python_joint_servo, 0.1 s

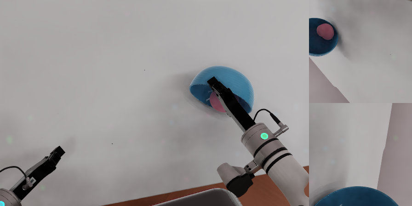R joints 45 109 -42 85 -37 -97 -125, 341 -133 140, 87 32 -37, 29 26 92, 5. L joints -47 -89 64 -86 69 89 130, 260 206 135, 59 -60 -55, -5 65 -76, 0. Camera 109 36 1068, 22 -4 -97, -18 -98 0
right.servo_j([0.785, 1.903, -0.738, 1.480, -0.652, -1.699, -2.183])
right.gripper.move(0.005)
left.servo_j([-0.821, -1.545, 1.117, -1.506, 1.206, 1.552, 2.266])
left.gripper.move(0.000)

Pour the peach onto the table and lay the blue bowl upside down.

right.servo_j([0.797, 1.959, -0.763, 1.464, -0.607, -1.727, -2.331])
right.gripper.move(0.000)
left.servo_j([-0.758, -1.579, 1.142, -1.440, 1.219, 1.589, 2.415])
